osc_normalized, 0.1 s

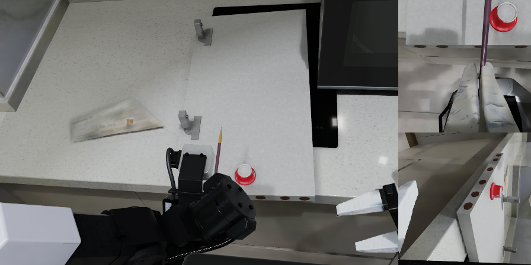R 234 -76 61, -14 93 -34, 20 37 91, 100. L 248 142 110, 69 -3 -72, -3 -100 0, 4. Camera -13 12 696, 54 24 -81, 14 -97 -19

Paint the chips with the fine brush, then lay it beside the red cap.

[-0.004, -0.017, -0.009, -0.001, -0.035, 0.029, -1.00, 0.000, 0.000, 0.000, 0.000, 0.000, 0.000, 1.00]
